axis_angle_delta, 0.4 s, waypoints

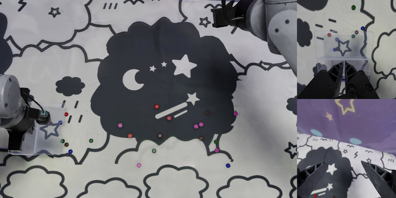R 553 -196 209, 55 9 -83, 18 -98 2, 78. L 331 284 39, 0 0 -100, -100 3 0, 2. Camera 154 4 865, 29 -1 -96, 0 -100 1

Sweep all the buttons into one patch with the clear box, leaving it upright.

left position: 0.1 -0.5 -1.7; rotation: 0.05 -0.02 -1.00 5.1; gripper: 0.0
